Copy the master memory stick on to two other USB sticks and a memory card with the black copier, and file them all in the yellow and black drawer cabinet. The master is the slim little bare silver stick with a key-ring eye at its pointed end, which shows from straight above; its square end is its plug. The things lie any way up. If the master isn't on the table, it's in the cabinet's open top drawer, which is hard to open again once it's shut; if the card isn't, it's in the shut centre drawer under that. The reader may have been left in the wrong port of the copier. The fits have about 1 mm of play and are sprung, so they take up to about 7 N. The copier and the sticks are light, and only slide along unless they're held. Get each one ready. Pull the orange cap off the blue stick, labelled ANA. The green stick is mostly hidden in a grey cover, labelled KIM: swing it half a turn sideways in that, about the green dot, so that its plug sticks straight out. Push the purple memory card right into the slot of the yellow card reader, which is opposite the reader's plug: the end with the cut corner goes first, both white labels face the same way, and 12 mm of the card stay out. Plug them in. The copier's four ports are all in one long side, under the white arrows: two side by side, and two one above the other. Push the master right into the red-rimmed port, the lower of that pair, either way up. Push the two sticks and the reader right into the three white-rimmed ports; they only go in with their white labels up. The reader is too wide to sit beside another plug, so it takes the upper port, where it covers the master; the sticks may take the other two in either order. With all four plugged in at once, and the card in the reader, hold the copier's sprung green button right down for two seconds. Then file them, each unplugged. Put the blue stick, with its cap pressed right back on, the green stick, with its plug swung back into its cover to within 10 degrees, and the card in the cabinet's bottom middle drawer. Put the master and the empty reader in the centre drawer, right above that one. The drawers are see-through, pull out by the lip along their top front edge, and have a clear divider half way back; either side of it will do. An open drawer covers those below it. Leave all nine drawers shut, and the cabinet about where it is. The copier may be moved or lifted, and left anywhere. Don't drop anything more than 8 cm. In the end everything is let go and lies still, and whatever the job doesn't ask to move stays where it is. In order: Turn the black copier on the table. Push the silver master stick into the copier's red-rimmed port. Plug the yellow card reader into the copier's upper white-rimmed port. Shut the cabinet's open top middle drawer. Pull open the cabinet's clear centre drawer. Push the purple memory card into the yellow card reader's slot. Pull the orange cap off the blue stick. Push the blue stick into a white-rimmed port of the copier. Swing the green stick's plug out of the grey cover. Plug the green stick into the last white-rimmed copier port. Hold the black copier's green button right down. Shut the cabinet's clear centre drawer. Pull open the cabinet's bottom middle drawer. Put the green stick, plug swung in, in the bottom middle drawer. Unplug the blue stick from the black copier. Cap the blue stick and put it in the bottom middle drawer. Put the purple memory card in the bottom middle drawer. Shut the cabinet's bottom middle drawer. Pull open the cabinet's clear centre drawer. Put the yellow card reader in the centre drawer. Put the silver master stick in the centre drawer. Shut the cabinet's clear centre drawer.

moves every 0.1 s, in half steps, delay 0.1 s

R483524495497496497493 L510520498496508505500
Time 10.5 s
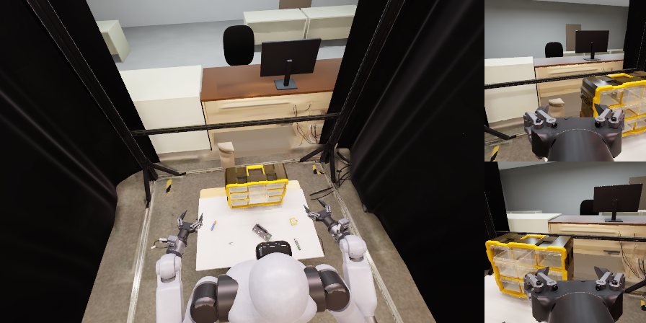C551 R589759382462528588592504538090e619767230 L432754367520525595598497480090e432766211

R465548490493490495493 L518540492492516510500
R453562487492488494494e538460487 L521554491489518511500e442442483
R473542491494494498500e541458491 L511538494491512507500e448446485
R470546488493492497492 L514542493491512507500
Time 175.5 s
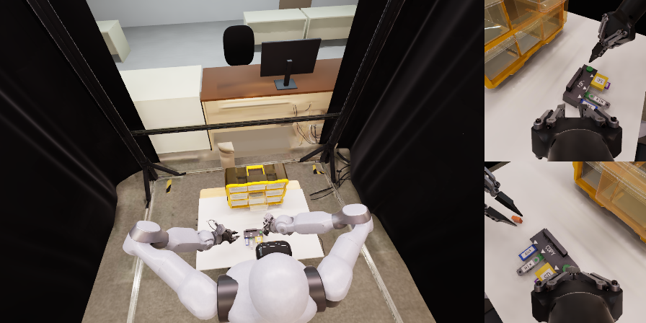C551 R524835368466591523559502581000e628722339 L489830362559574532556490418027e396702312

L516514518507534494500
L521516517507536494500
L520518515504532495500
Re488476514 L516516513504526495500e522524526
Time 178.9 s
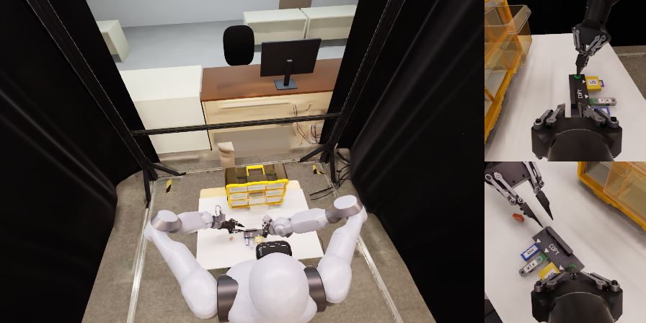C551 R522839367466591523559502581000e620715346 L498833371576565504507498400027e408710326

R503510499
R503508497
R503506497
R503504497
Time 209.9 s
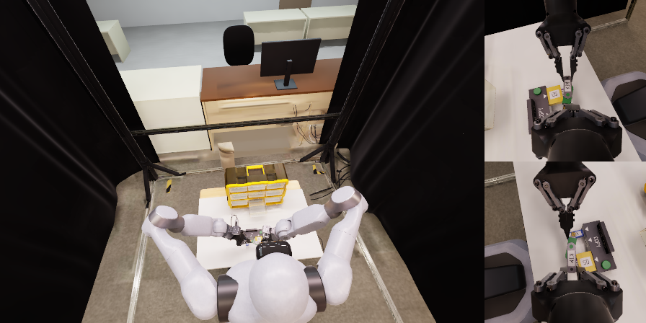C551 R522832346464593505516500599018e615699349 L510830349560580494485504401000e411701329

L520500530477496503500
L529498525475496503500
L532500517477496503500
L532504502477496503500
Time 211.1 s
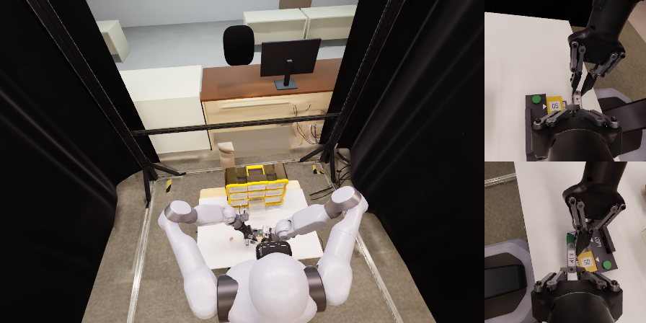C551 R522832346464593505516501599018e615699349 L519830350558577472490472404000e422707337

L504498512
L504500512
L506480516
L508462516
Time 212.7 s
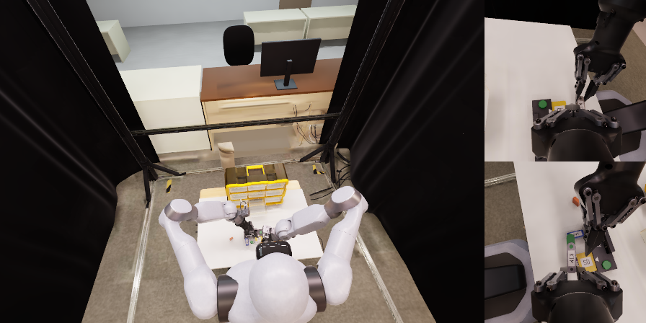C551 R523832346465594504515501599018e614698350 L520825353557576470489471405000e422704337

R502470579501494487490 L455446529504498500500
R501480555503496493490 L473466519
R502480553503496493490e457452510 L476494516506496496516
R507478557498494488490e443442511 L470510520510492491516
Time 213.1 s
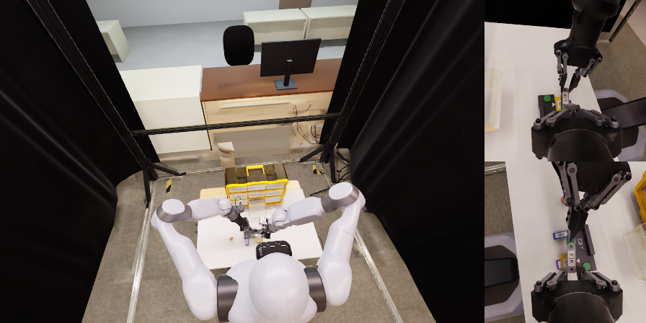C551 R523828357472596503511500599018e609691351 L513817357558576473490473404001e417699333

R507470581504492486490 L459518526513488490514e453524463
R509482556503496493490 L473514513507492494500e469520476
R506484552501496492490 L480522516508492490513
R508480560498494488490e439456505 L476532527516490487513
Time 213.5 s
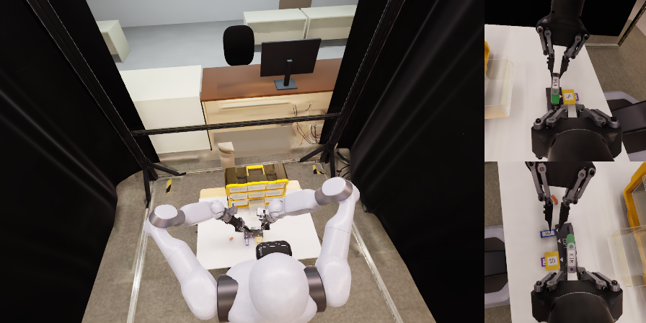C551 R525824368479598500505501600018e599682353 L508820361566573482494482402019e409703327

R505470582503494488490e429452503 L458546528516484487509
R509480558504498491490 L474532515509490493500
R508484553502496490490 L474532515509490493500
R509480558498492488490 L473534528514488486500
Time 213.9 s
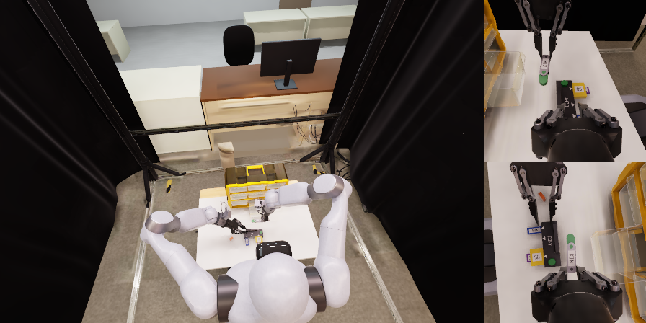C551 R525820379485599500502500600018e590677353 L502827365571570493500490401027e405708323

R507470581503494488490 L458548528514486486500
R507480557504498491490 L471534518509490493500e483538478
R506482552502496490490 L487514510504496500500e491518485
R509478558500492489490 L501498509
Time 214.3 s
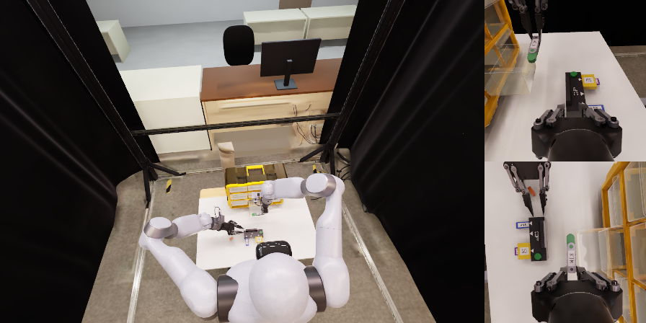C551 R527816390494600499496501600018e581675354 L497833368576565503507497400027e403715319

R506472578503494488490 L501496507
R506480554501498492490 L500498504
R503506540502498494490e491526511 L500498504
R507532531500496494490e493544517
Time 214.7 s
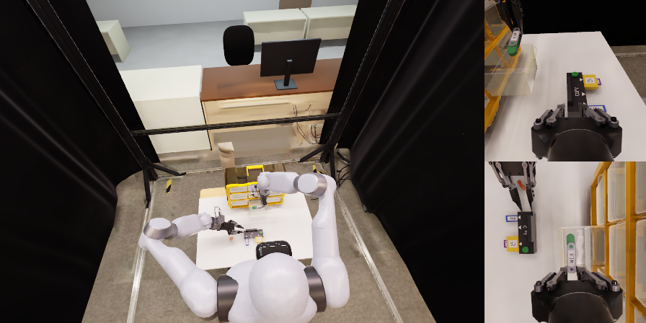C551 R528812401500600500493500600018e575675355 L497833369576565504507498400027e402715319

R499554517
R499564508
R501544498
R503540499e511540509
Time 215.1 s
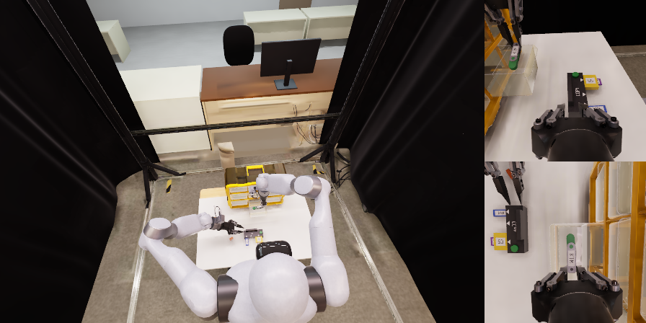C551 R528823403502600499492501600018e574686358 L497833369576565504507498400027e402715319

R500540504e513544510
R500546496
R499528497
R500522500
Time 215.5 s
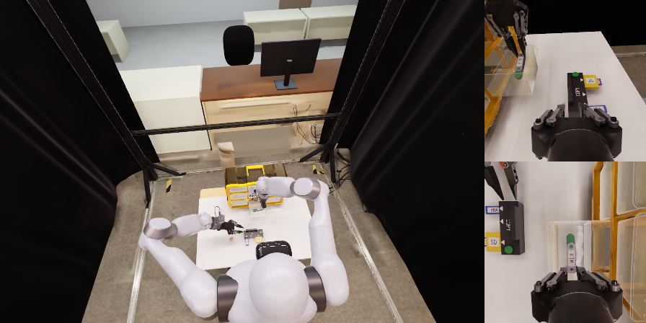C551 R528829404502600500492501600018e575692359 L497833369576565504507498400027e402715319

R498520499
R500520500
R500518500e509524504
R502516501e512522503
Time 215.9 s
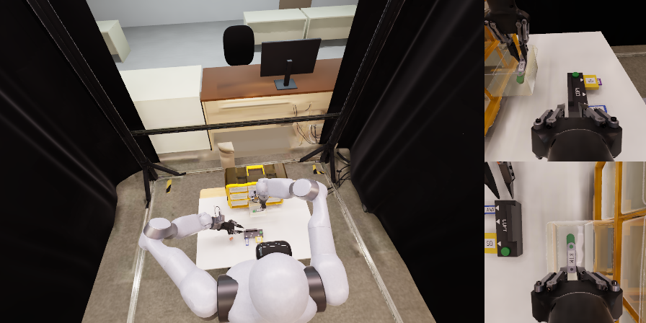C551 R528833404502600500491500600018e574695360 L497833369576565504507498400027e402715319

R499516497
R501514498
R501514498
R498508499
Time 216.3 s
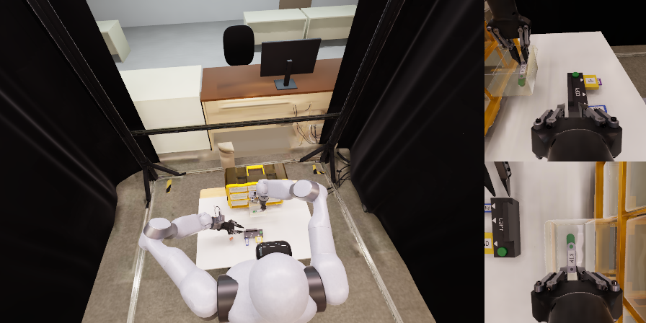C551 R528836404502600500492500600018e575698360 L497833369576565504507498400027e402715319

hold
hold
hold
hold
R501500498500500500514
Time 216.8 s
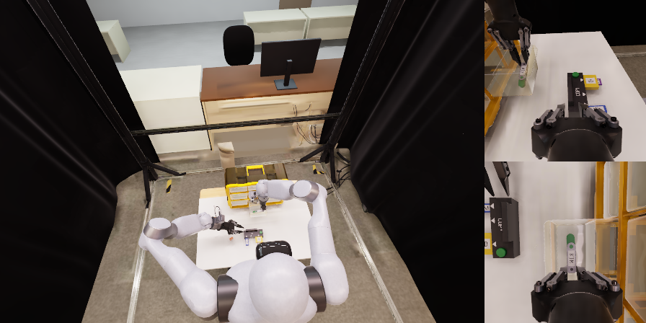C551 R528836404502600500492500600018e575699360 L497833369576565504507498400027e402715319

R501500498500500500509
R501498498500500500506
hold
R500460500
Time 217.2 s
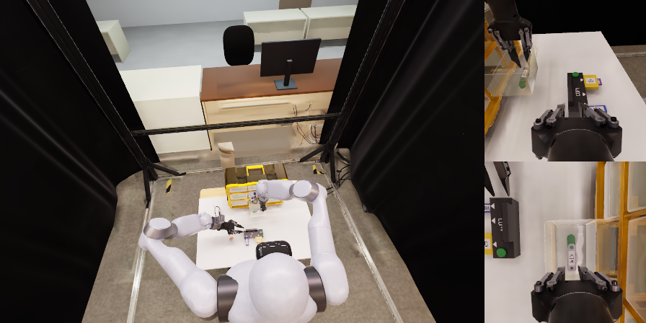C551 R528836404502600500492500600026e576697360 L497833369576565504507498400027e402715319

R501422503
R498402504e531438489
R496404498e530442486
R492440484500512504500
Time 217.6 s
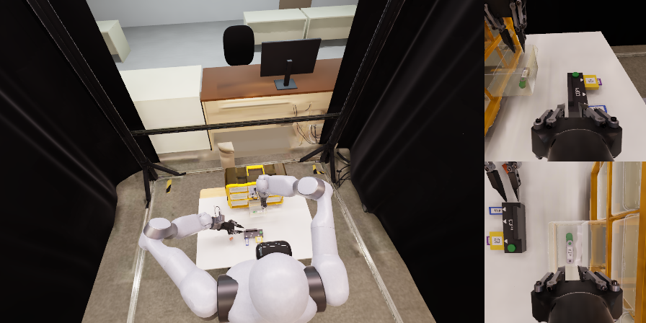C551 R529820404502600500492501600026e581689358 L497833369576565504507498400027e402715319

R488472471503524508500
R488502450502530510500
R484510446504532510500e523482492
R481516440502534510500e504472491
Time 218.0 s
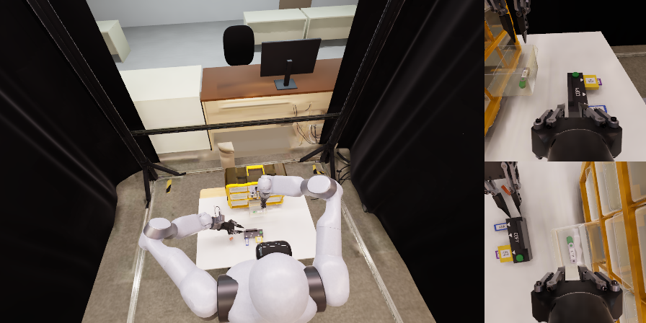C551 R526817399497600503511497599026e588686357 L497833369576565504507498400027e402715319

R493514445503532508500
R492514447503532508500
R489516443502534510500e521500496
R484516439502534510500e508494497
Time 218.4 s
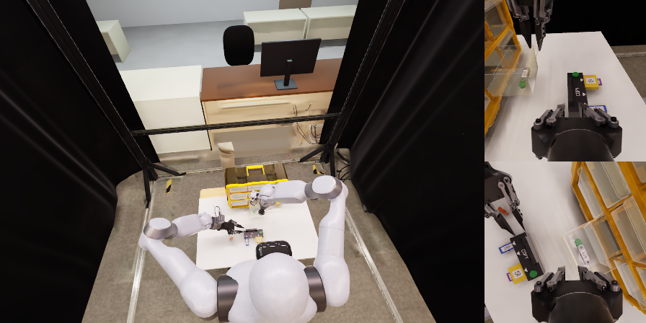C551 R523820390491599509536495593026e592684355 L497833369576565504507498400027e402715319

R491514444503534508500
R491514444502534510500
R487516443504534510500e504506500
R486516440502534510504e498510504
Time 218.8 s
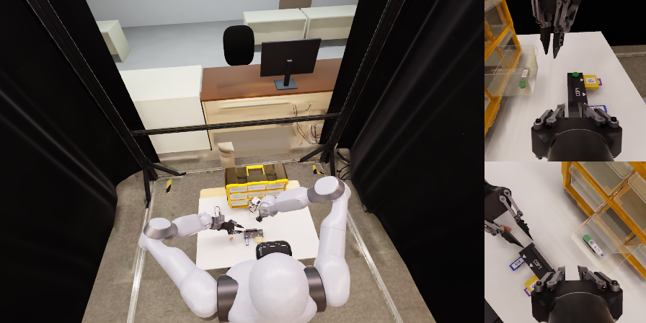C551 R520823380486598517563495578026e594686355 L497833369576565504507498400027e402715319

R488516441501532507500
R484518444502534510500
R481520442502534510500
R479522441499534508500
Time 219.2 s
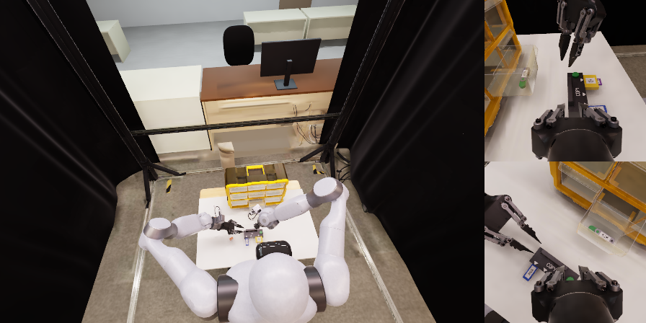C551 R518825372486596524579497561029e594690356 L497833369576565504507498400027e402715319

R476522442500534506500e498570510
R471526445500534504500e491582511
R466530441496534505500
R460532451494532504500
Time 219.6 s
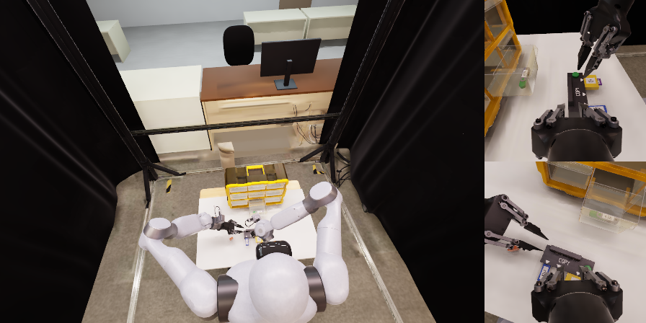C551 R513830362489595528592499539029e592703358 L497833369576565504507498400027e402715319

R461532462495528502500e471584503
R468528474496522498500e482584497
R471524477496518500500
R472518484497514501500
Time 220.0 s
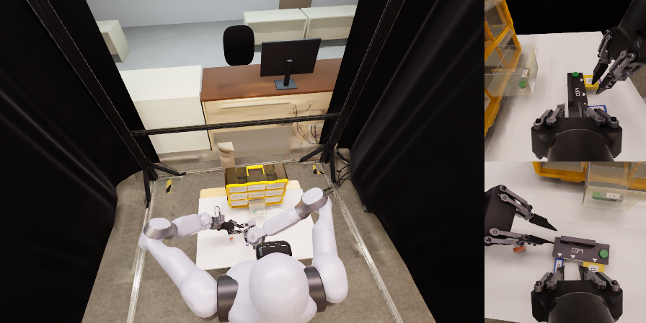C551 R506836355494596527598501521029e587718359 L497833369576565504507498400027e402715319

R483516489496512498500e492552492
R485514489496510498500e503554488
R487512490497510501500
R488510493497508501500
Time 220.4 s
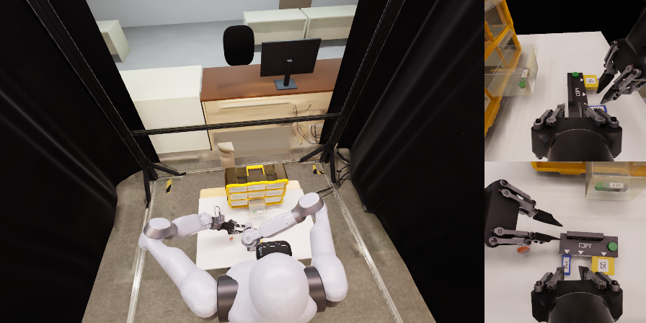C551 R503839353496597526599500513029e584727358 L497833369576565504507498400027e402715319

R490510494498506499500
R490510494498508499500e495534491
R490508492498506499500e499534491
R494506493
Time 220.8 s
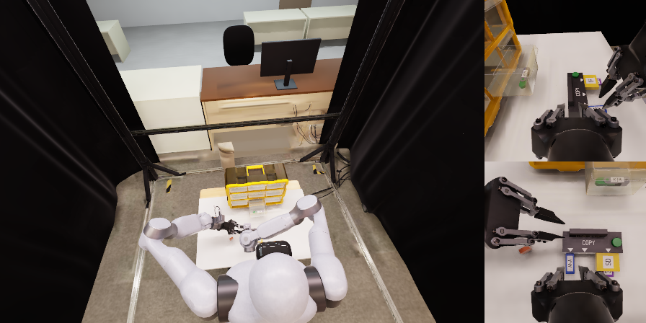C551 R501840351498597525600500509029e583731357 L497833369576565504507498400027e402715319

hold
hold
hold
R498510504 L509508499
R500520506 L517516501
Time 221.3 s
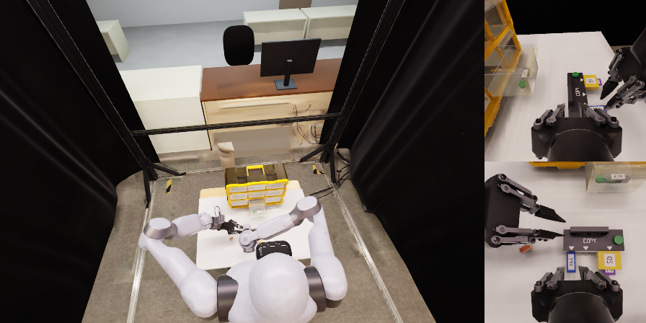C551 R500841351498597525600500508029e583734356 L497833369576565504507498400027e403716319

R502522505 L520518500
R503520503 L514514502
R502512501e508520492 L508510501
R502512501e508522490 L508508501498498499492
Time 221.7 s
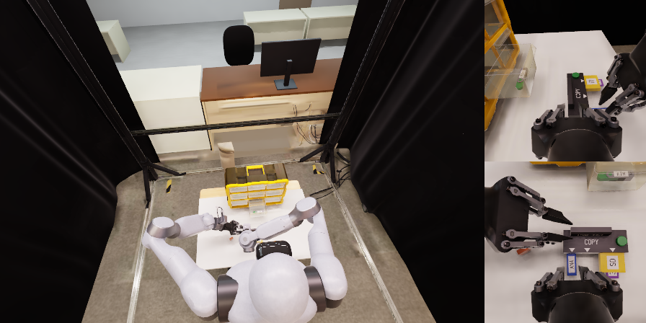C551 R500845352498597525600500508029e583736355 L501836369576565504507498400027e405718321

R500512500 L510510502498498499492
R500512504 L512510503500500500494
R500512504 L510512502
R499510502 L506508500
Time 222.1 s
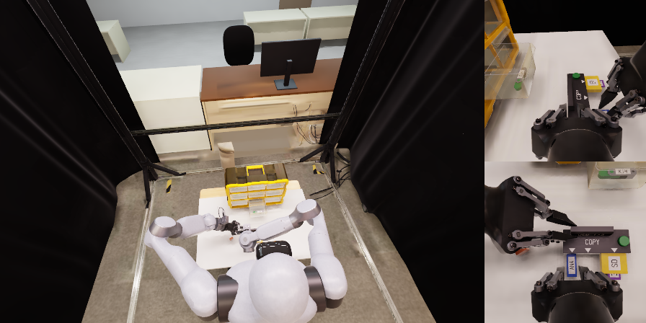C551 R500847353498597525600500507029e583738354 L503838370576565504507498400021e406719322

R501506498500500500480 L503504499500500500486
R501502498500500500480e506510496 L500502500500500500486
R501502498500500500486e506508496 L500502500500500500491
R501502498500500500491 L500502500500500500494
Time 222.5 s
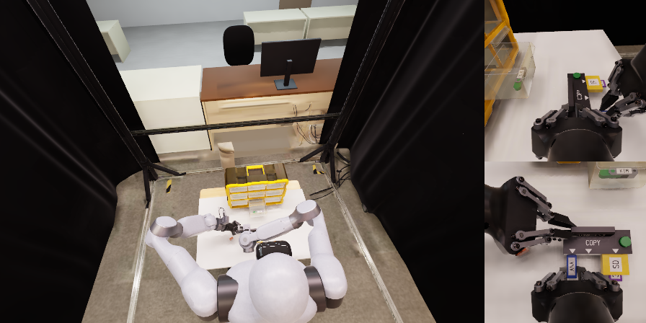C551 R500847353498597525600500508019e583739354 L503838370576565504507498400013e406719323

R501502498500500500491 L500502500500500500494
R501500498500500500491 L500500500500500500494
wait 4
R503500488
R503500477
R501500470
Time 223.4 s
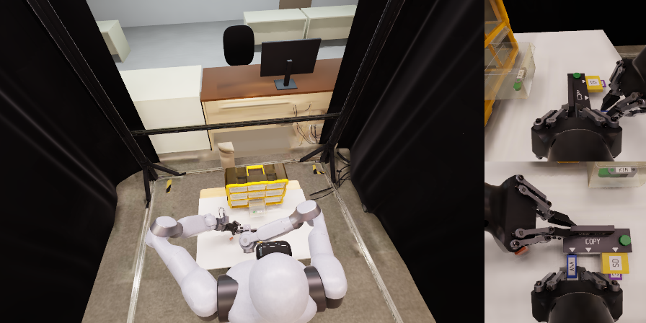C551 R501847351498597525600500507019e583740354 L503838370576565504507498400013e406719323

R501500470
R500478474
R500456478e510494502
R495464491e511496500
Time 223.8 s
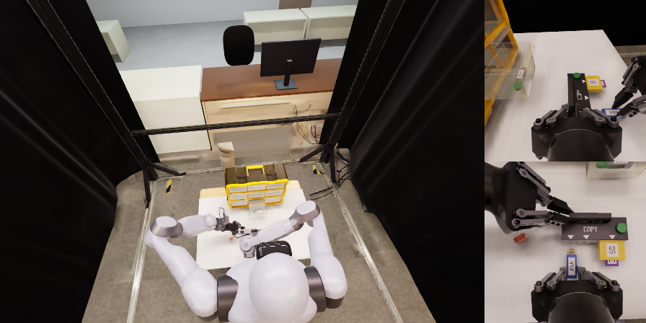C551 R502845346499597525600500507019e583740353 L503838370576565504507498400013e406719323

R495486502
R498496504
R498498504
R498498504
R498498504
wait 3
R504490502500496515490 L500500500500500500514
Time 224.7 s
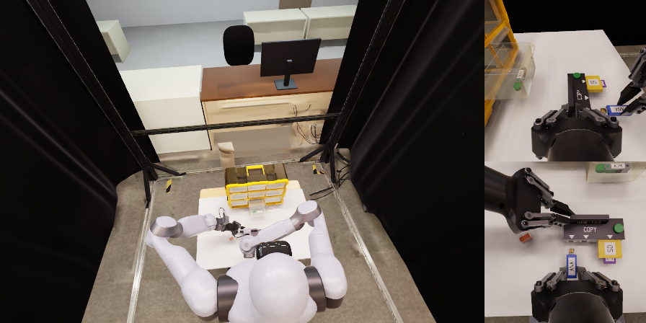C551 R501842345498597525600500508019e586740353 L503838370576565504507498400013e406719323

R507482503503492529490 L500500500500500500514
R516478498503492534490 L500498500500500500512
R512476492503492534490 L498498499
R514476493504492532490 L476482496499498502500
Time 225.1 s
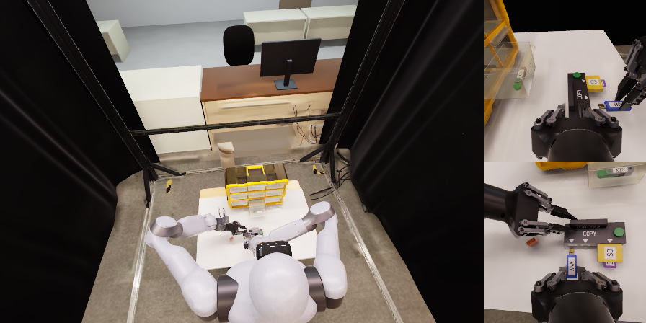C551 R502838347474592528596523513019e603738349 L503838370576565504507498400026e405718322

R513480490502492531490 L451464493498496504500
R510490491500494520490e563500463 L460472497
R511488494500494520490e563502457 L473490491496492509500
R504478495503492529490 L473502482492484518500
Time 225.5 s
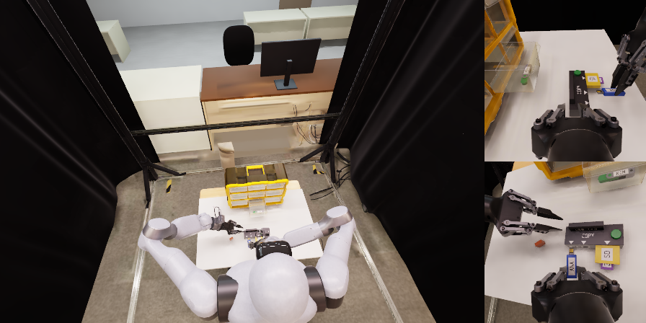C551 R503834346458586528591539518019e618735342 L496834369574567506511497401026e401714318

R516480498502494531490 L467502480491480522500
R516482494501494533490 L471504477490480524500
R515482495503494534490 L472504480490478524500e483486478
R519484497502492531490 L472504478490478524500e485492479
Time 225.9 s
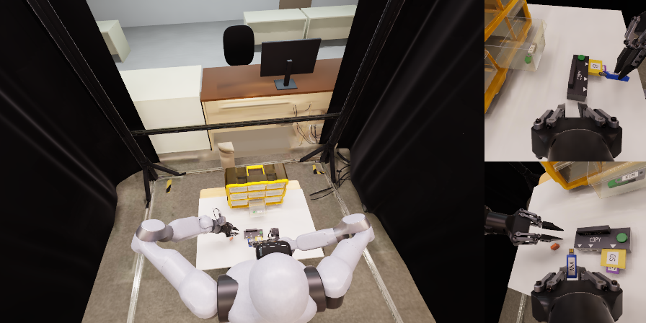C551 R504828346436572527577559524019e632733331 L488836366559580511526494404026e398709314

R515496500501496518490 L476504479490478524500
R512506503e511504483 L478504480492478525500
R499502497 L489500489496488514500
L492500488496492509500
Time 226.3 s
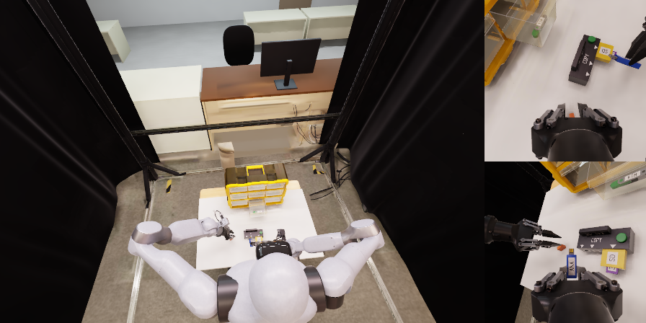C551 R506827346428564526569567526019e638732325 L481838362541590514543495410026e397708312

L480504492494486515500
L485502489494486515500
L496498494497494507500
L498500495498496506500
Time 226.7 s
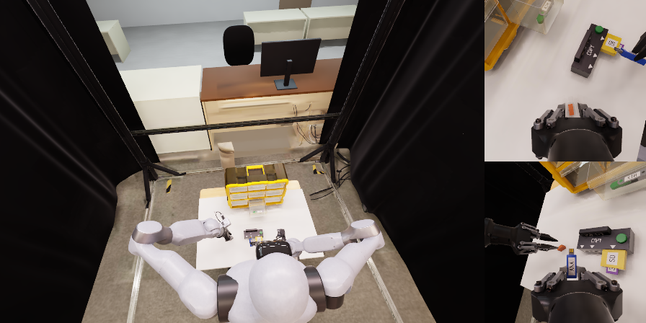C551 R506827346428564526569567526019e639732325 L477839360532594514550496414026e397707313

L492502494497492507500e515480521
L494502493496492509500e521476528
L488502493497494512500
L489504491496492509500
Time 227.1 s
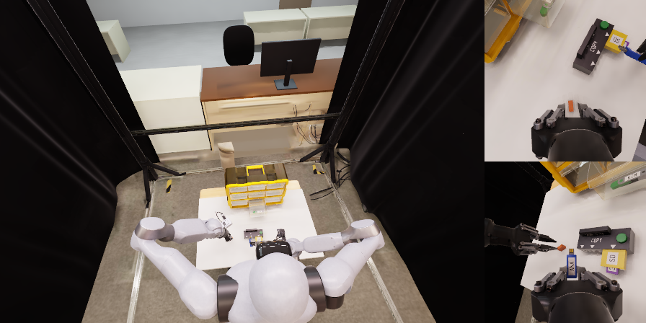C551 R506827346428564526569567526019e639732325 L475840360524596514556498417026e400705316

L495502491498494506500
Le518478520
L503500497e516478520
hold
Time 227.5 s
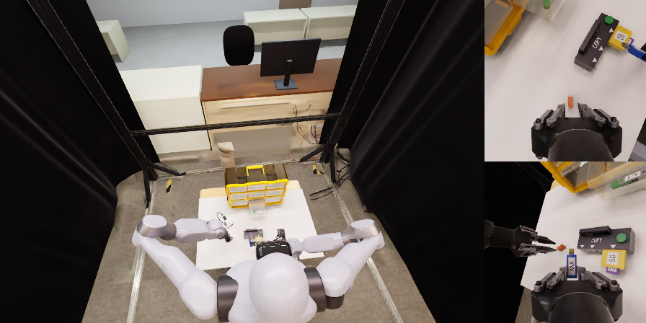C551 R506827346428564526569567526019e639732325 L474840359522597514558498419026e401703318

hold
hold
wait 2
L504510502
L505520504
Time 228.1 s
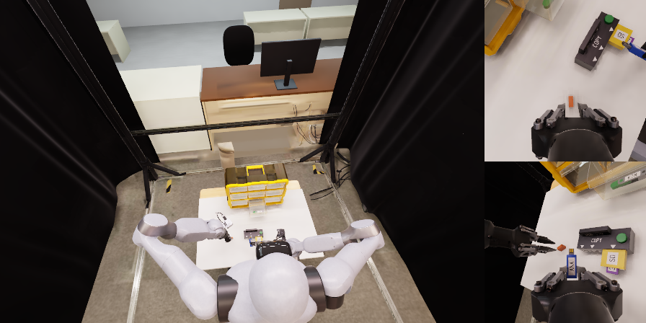C551 R506827346428564526569567526019e639732325 L474840359522597514558499419026e402703319

L503524503
L502518505e525492528
L503510503e526482526
L496510505499502502492
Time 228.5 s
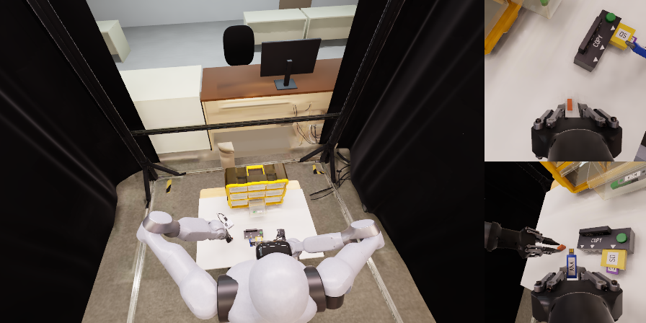C551 R506827346428564526569567526019e639732325 L476844359522597513558498419026e405704323

L497514503499500502492
L502514505500500500494
L504510502
L501506503e515492515
